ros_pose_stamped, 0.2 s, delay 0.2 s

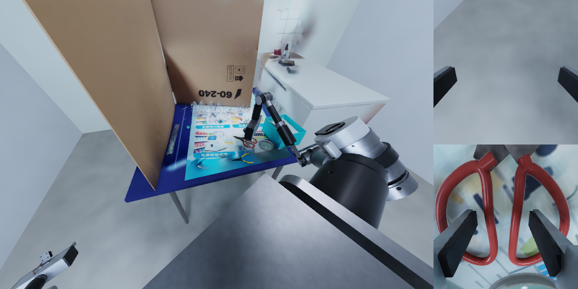R 477 -641 15, 0 0 -100, 34 -94 0, 40. L 647 416 -130, 74 1 -67, 0 -100 -2, 82. Base. Head -40 45. Camera 125 -52 657, 53 -46 -72, -65 -76 0
right_pose: {position: {x: 0.4766, y: -0.6412, z: 0.0147}, orientation: {x: -0.985, y: -0.171, z: -0.002, w: 0.001}}
right_gripper: {position: 0.0396}
left_pose: {position: {x: 0.6467, y: 0.4162, z: -0.1300}, orientation: {x: -0.914, y: 0.005, z: -0.405, w: 0.010}}
left_gripper: {position: 0.0818}
base: {forward: 0.0000, left: 0.0000, turn_left: 0.000}
head: {pan: -0.698, tilt: 0.784}

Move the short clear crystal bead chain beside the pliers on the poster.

right_pose: {position: {x: 0.4775, y: -0.6393, z: 0.0528}, orientation: {x: -0.985, y: -0.174, z: -0.003, w: 0.000}}
right_gripper: {position: 0.0386}
left_pose: {position: {x: 0.6467, y: 0.4161, z: -0.1300}, orientation: {x: -0.914, y: 0.005, z: -0.405, w: 0.010}}
base: {forward: -0.0002, left: 0.0000, turn_left: 0.000}
head: {pan: -0.696, tilt: 0.784}
